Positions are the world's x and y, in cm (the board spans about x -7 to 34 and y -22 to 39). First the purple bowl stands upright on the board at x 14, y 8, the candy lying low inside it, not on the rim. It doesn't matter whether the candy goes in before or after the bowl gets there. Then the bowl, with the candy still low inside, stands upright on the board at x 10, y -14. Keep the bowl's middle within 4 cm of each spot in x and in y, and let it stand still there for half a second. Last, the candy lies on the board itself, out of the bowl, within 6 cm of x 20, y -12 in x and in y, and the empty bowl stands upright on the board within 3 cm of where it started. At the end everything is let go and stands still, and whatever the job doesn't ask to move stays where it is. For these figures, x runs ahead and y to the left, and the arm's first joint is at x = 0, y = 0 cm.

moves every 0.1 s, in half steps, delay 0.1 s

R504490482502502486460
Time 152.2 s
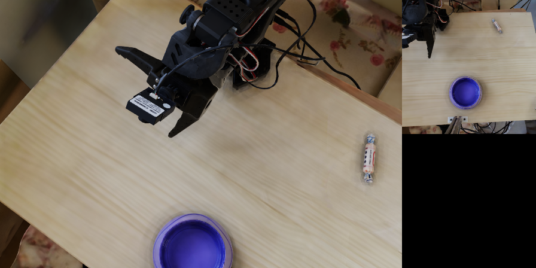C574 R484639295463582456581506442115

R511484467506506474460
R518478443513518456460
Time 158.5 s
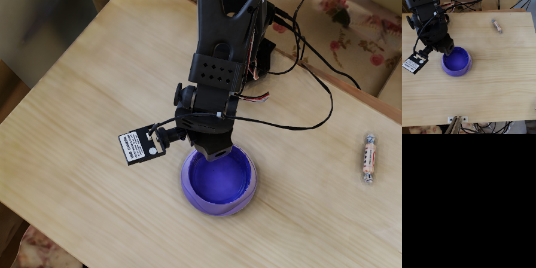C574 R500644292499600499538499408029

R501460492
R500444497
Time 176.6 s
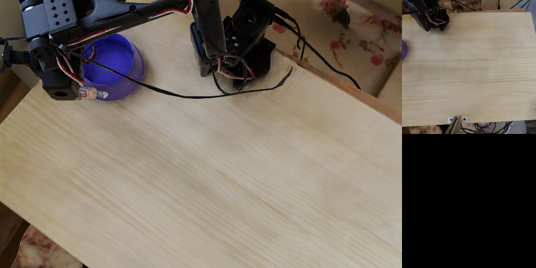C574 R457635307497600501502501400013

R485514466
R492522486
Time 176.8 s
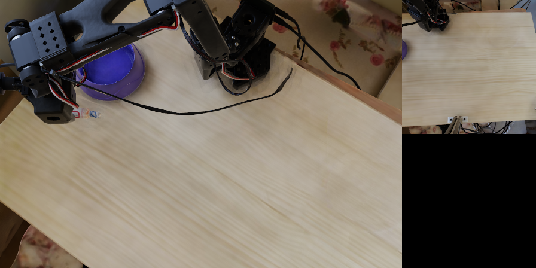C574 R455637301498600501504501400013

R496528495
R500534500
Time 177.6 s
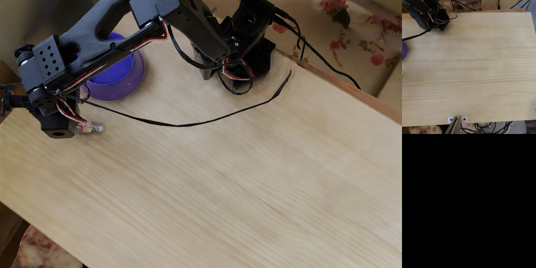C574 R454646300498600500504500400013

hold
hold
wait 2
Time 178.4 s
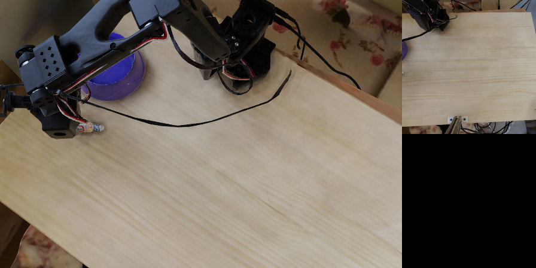C574 R454646300498600501504501400026

R498456497
R494442495
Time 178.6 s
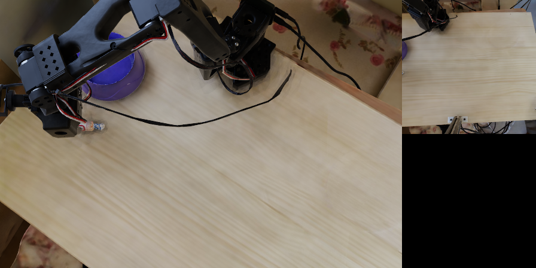C574 R455643300500600501504501400027

R505452506498512504500
R515468521500526503500
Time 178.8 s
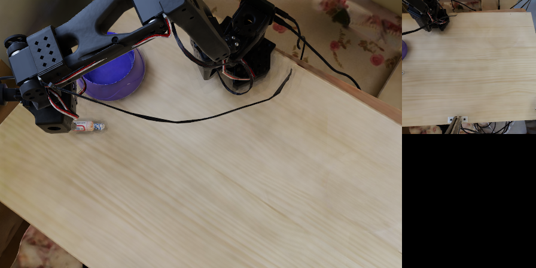C574 R455638300498600500502500400027

R537474550500556500500
R551476574500580500500
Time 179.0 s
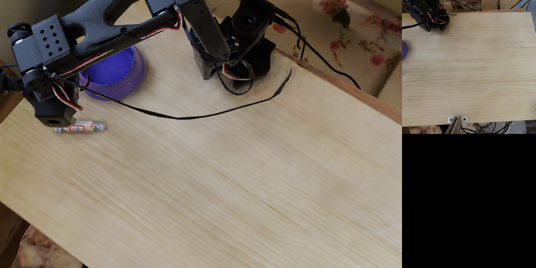C574 R459635304499600501484501401027

R554484577500588503500
R553494573501590502500
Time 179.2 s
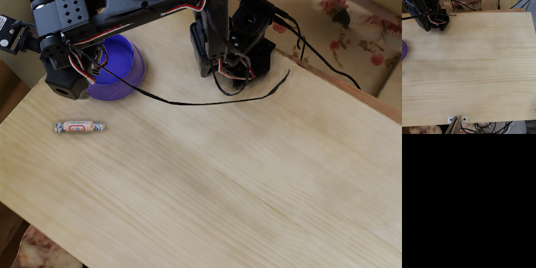C574 R465634313500600502452501412027

R548502566501588502500
R542508561501586502500
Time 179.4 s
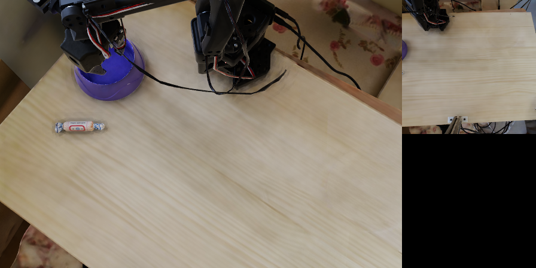C574 R471634320501600502426502433027

R529510543500562503500
R517510527501540504500
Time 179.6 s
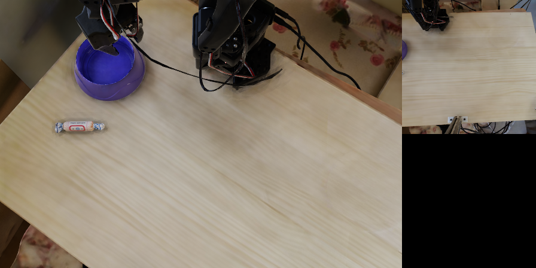C574 R474635325501600502412502452027

R507504512500520503500
R501498504500506503500
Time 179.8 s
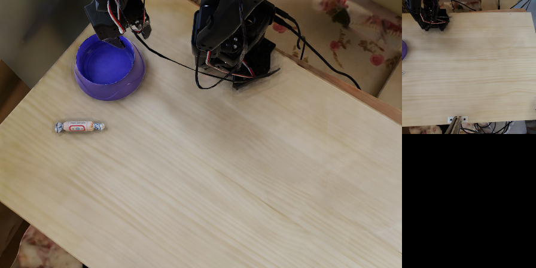C574 R475636326501600502409502459027

R498496501
R498496501
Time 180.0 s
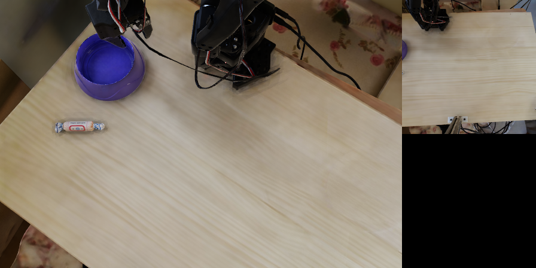C574 R475636326501600502409502460027

hold
hold
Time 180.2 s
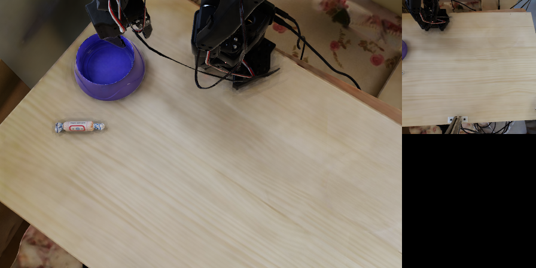C574 R475636326501600502409502460027

hold
hold
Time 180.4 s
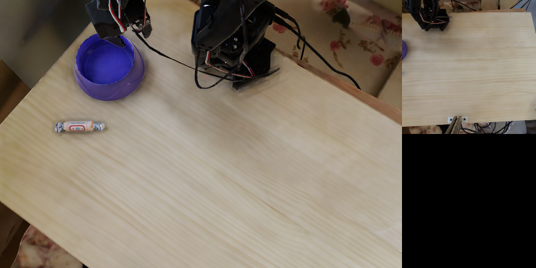C574 R475636326500600502408501460027

R498512501
R498526501
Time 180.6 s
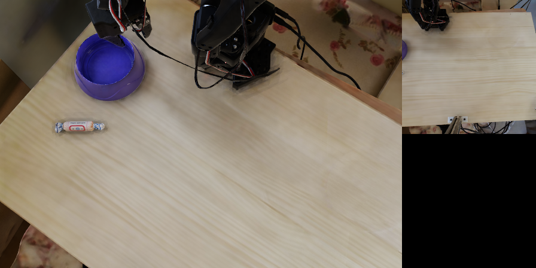C574 R474636326499600502408500460027

R503536500
R504540499
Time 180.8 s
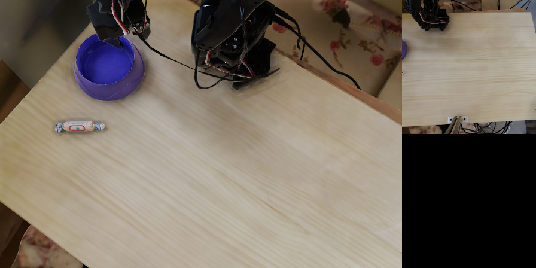C574 R474640327497600502408498460027

R504530499
R504520499
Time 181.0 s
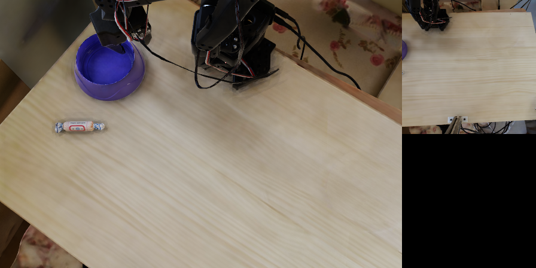C574 R474643327498600502408499461027

R502510499500500497473
R503504500500500497473
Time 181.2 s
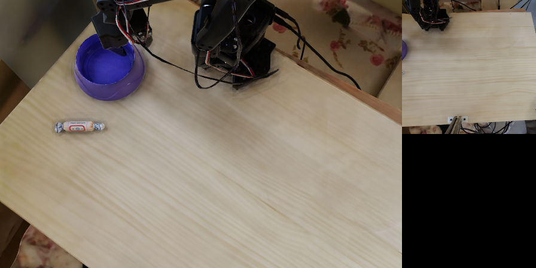C574 R474644327498600502408499461016

R503502500500500497484
R502502499499500498491
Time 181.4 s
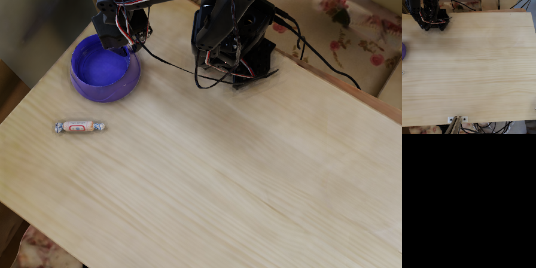C574 R474644327498600502408499461009

R502502499499500498491
R500502500499500498491
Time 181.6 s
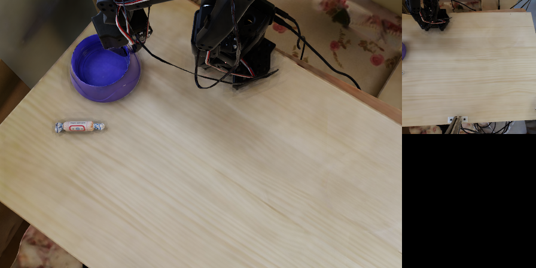C574 R474644327498600502408499461009

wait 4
R500474500
R500446500
R496456481501482504491
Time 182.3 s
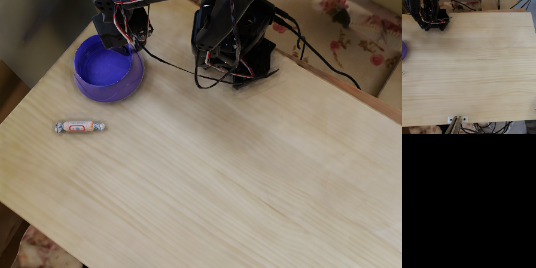C574 R476640326504600502408504461009

R493476463500466510491
R505486425499432506491
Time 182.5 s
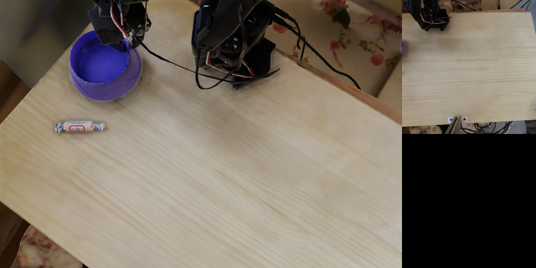C574 R475638323501600502412502452009

R510488396498408504491
R524492381497398502491
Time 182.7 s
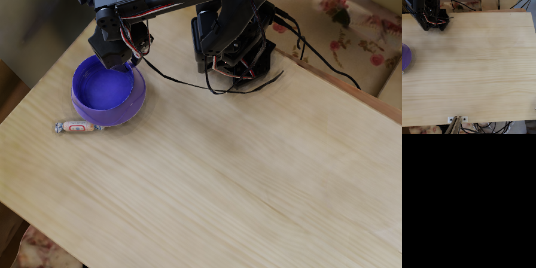C574 R476637315500600502426501433009

R532494378497398502491
R541498376497408502491
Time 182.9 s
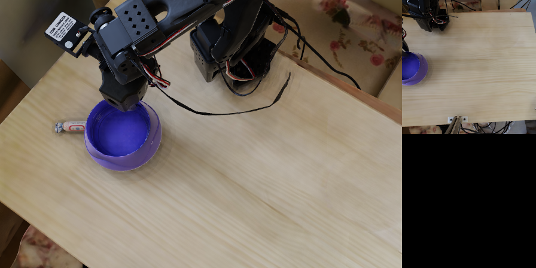C574 R480637299500600502464502407009

R541500373494418502491
R542502378494432502491
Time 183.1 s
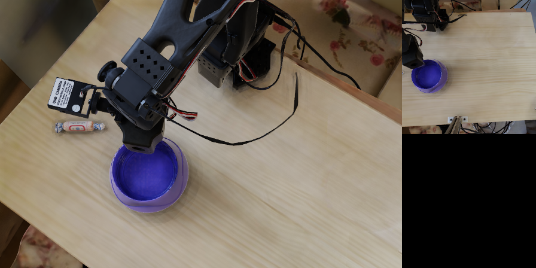C574 R485638287501600502494502400009

R543504379494444502491
R532502412496462501491
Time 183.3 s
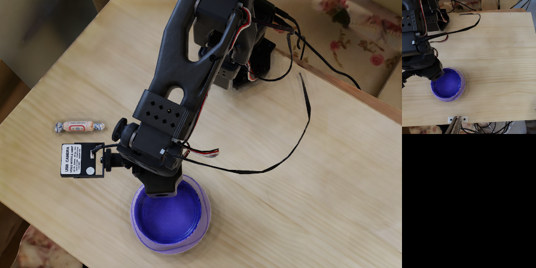C574 R488639274500600500514500401009

R521500445496478501491
R510512473497490500491
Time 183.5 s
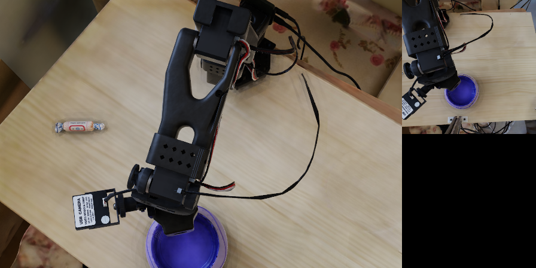C574 R490640268500600499520499402009

R507522490497494500491
R503520498
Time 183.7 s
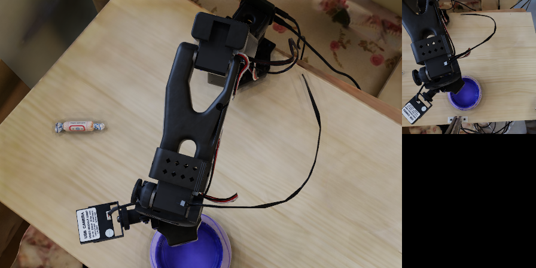C574 R491641267500600500521500402009

R504514499
R503504498
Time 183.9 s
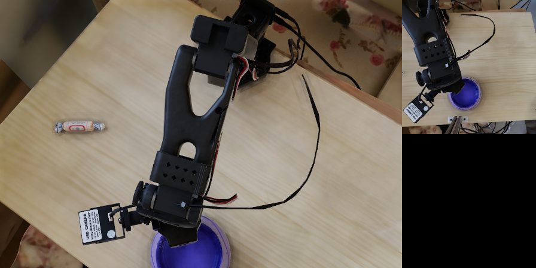C574 R491644267500600499521499402009

hold
R504500499
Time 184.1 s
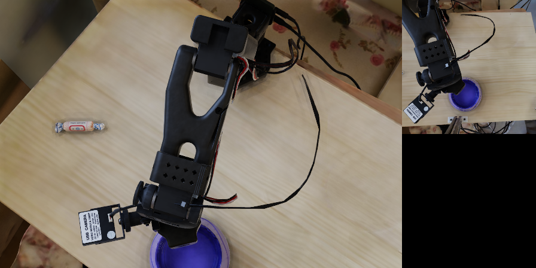C574 R491644267500600499521499402009

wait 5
R503500500500500500521
R503500500500500500521
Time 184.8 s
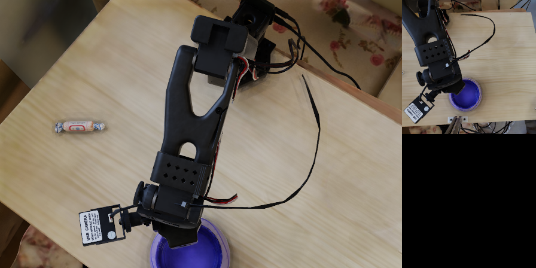C574 R491644267500600499522499403012

R500498500500500500517
R496496498498500501505
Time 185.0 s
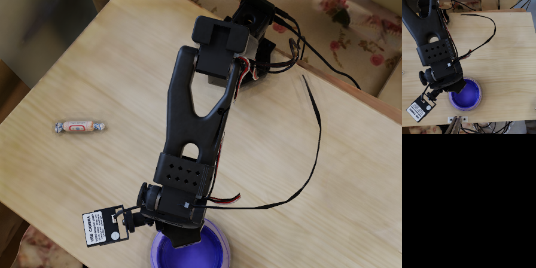C574 R492644267500600499523500403028

hold
hold
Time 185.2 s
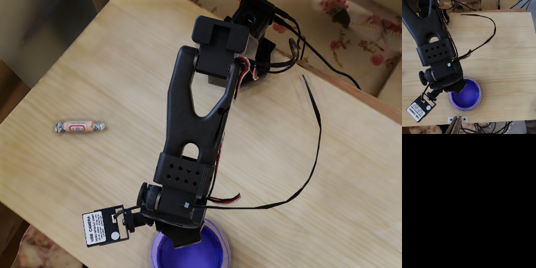C574 R492644267500600499523500403029

hold
R501490494
R503482490
R500462493
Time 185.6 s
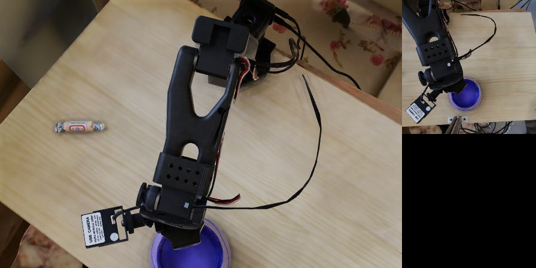C574 R491642266499600498523498403029

R500446497
R505454506494498502531
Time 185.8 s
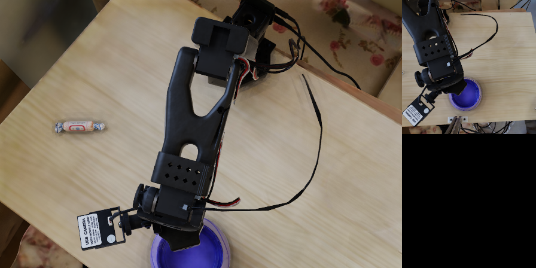C574 R491638266500600501523501403029

R507468517490498503531
R516470545484498505520
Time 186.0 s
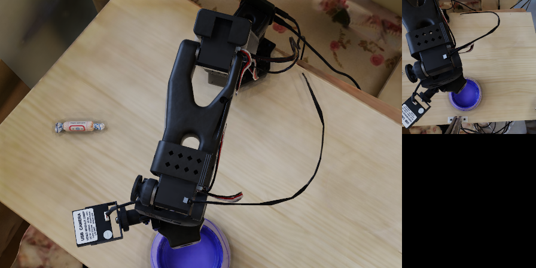C574 R492634268499600498523498403055

R521468566476500508505
R518484559482500506500
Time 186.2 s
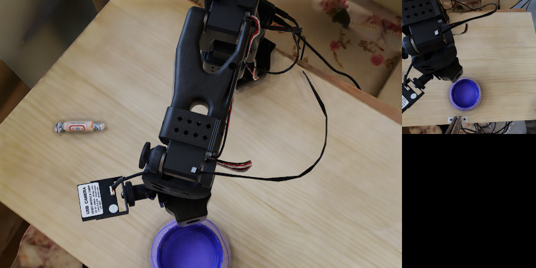C574 R494631273497600491523492403059

R513500538488498504500
R506502518494500502500
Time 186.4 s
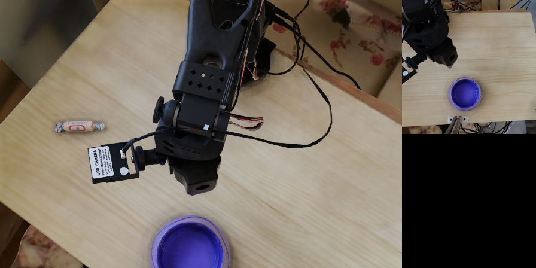C574 R495630279495599485524486404059

R502498503
hold
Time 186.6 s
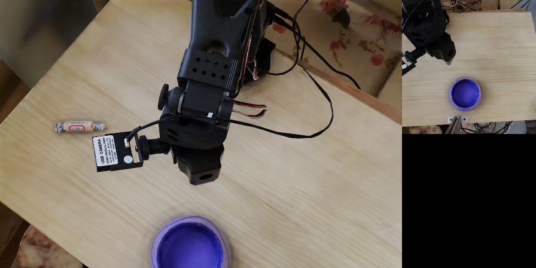C574 R496630280495599484524486404059

hold
hold
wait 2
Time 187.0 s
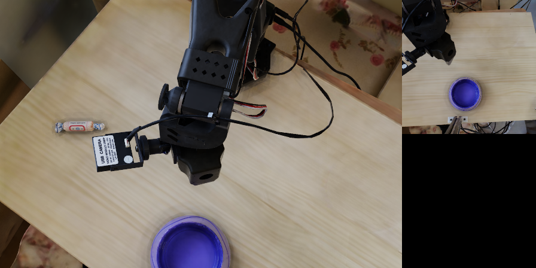C574 R496630280495599484524486404059

hold
hold
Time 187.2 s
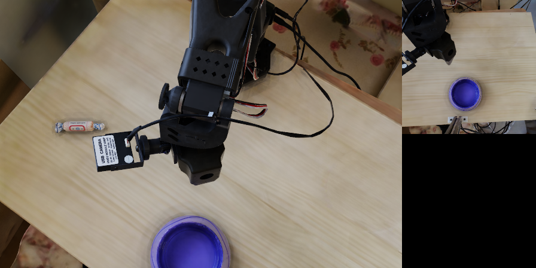C574 R496630280495599484524485404059

hold
hold
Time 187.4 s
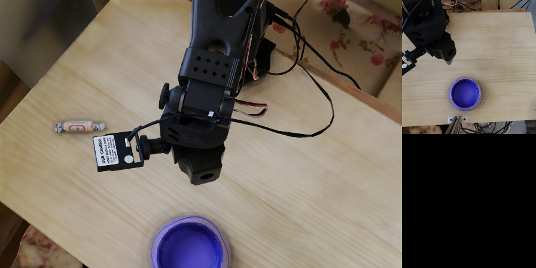C574 R496630280495599484524485404059

hold
hold
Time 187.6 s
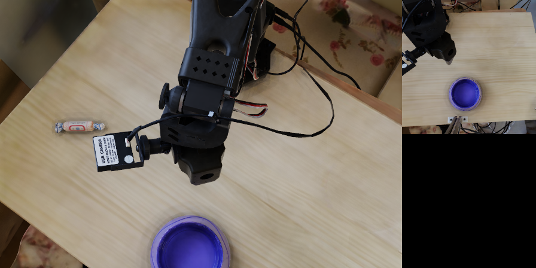C574 R496630280495599484524485404059

hold
hold
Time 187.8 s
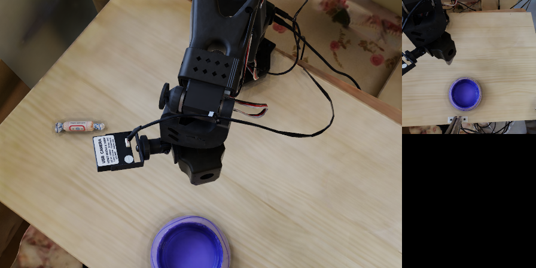C574 R496630280495599484524485404059

done
